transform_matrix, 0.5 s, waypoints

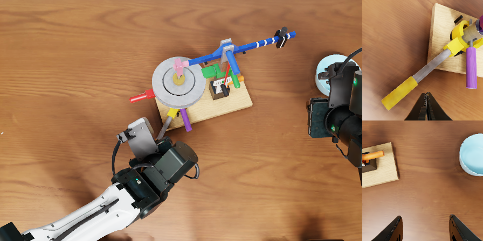R 304 -237 231, 61 6 -79, 8 -100 -1, 37. L 263 92 85, 69 1 -72, 38 -86 35, 0. Camera 35 35 898, 33 1 -94, 1 -100 0
right matrix: 0.786 0.079 0.613 0.304 0.055 -0.997 0.058 -0.237 0.616 -0.012 -0.788 0.231; gripper: 0.037
left matrix: 0.617 0.377 0.690 0.263 0.512 -0.859 0.011 0.092 0.597 0.347 -0.723 0.085; gripper: 0.000

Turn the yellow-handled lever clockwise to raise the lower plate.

right matrix: 0.819 -0.077 0.569 0.267 -0.065 -0.997 -0.041 -0.269 0.571 -0.003 -0.821 0.199; gripper: 0.038
left matrix: 0.586 0.403 0.703 0.248 0.538 -0.842 0.034 0.085 0.606 0.358 -0.710 0.046
